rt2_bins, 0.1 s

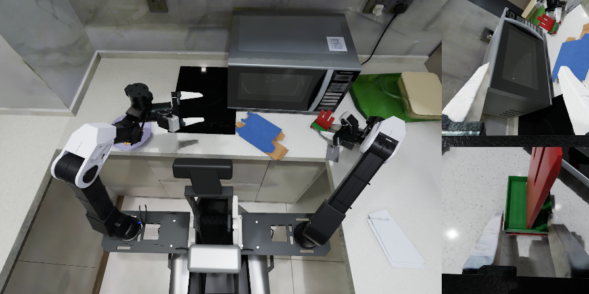R 442 -461 31, 62 64 -46, 72 -70 0, 51. L 329 67 294, 23 -97 -12, -47 0 -88, 77. Camera -147 -36 888, 49 3 -87, 4 -100 -2

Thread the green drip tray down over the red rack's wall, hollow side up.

0 128 128 128 129 128 127 154 128 128 128 128 128 128 60
